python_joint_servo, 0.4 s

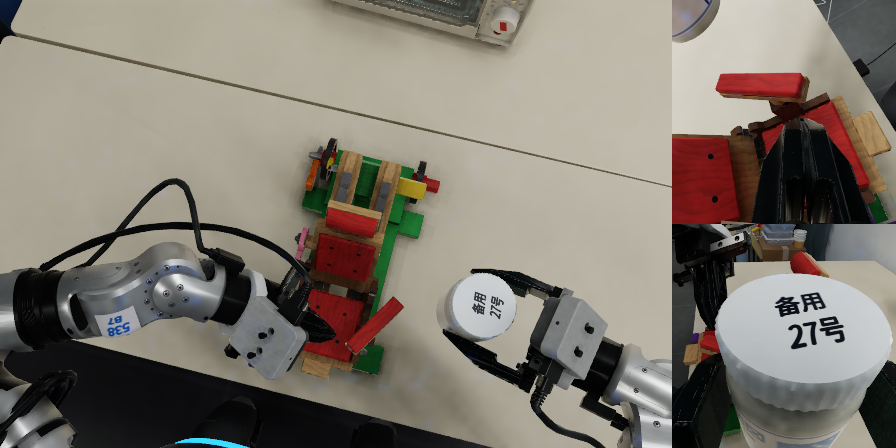R joints -21 -68 -21 -13 60 33 71, 248 -141 224, 25 94 -24, 97 -25 5, 58. L joints -84 74 -59 -36 -53 21 -39, 201 -16 160, -4 -81 -59, -87 32 -38, 0. Camera 143 -40 808, 25 6 -97, 23 -97 0
right.servo_j([-0.369, -1.194, -0.367, -0.231, 1.041, 0.582, 1.241])
right.gripper.move(0.058)
left.servo_j([-1.460, 1.298, -1.035, -0.626, -0.927, 0.368, -0.678])
left.gripper.move(0.000)

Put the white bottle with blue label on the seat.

right.servo_j([-0.368, -1.220, -0.372, -0.243, 1.073, 0.585, 1.340])
right.gripper.move(0.017)
left.servo_j([-1.466, 1.293, -1.037, -0.632, -0.913, 0.369, -0.676])
